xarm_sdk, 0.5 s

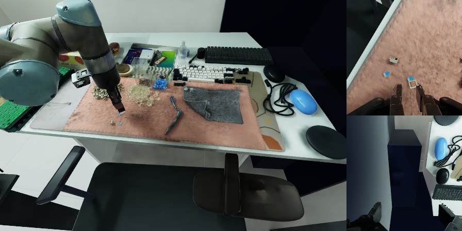R 374 -649 419, 48 1 -88, -1 100 0, 88. L 328 240 53, 0 -1 -100, 87 49 0, 25. Camera -45 6 482, 62 7 -78, 7 -100 -3
right.set_servo_cartesian([374.0, -649.4, 419.2, 179.7, 28.9, -179.6])
right.set_gripper_position(850)
left.set_servo_cartesian([328.4, 240.0, 53.4, 180.0, 0.4, 119.1])
left.set_gripper_position(244)

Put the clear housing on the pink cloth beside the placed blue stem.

left.set_servo_cartesian([340.5, 241.7, 54.1, 179.8, 0.1, 135.3])
left.set_gripper_position(238)
